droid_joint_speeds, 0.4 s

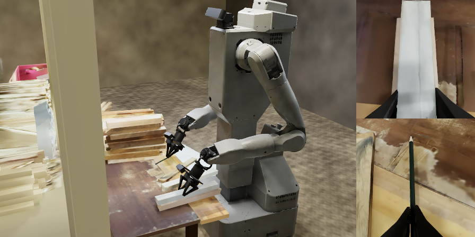R joints 29 -17 16 114 1 -35 9, 372 -97 62, 63 34 -69, 49 -87 1, 6. L joints -25 15 -4 -111 27 40 -20, 422 276 52, 66 8 -75, 13 -99 1, 41. Camera 946 1710 979, -31 -89 -34, -94 33 0

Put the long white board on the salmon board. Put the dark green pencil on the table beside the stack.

[-0.22, 0.10, 0.10, -0.14, 0.04, -0.08, -0.01, 1.00, 0.01, 0.09, -0.03, 0.00, 0.10, -0.02, -0.03, 0.34]
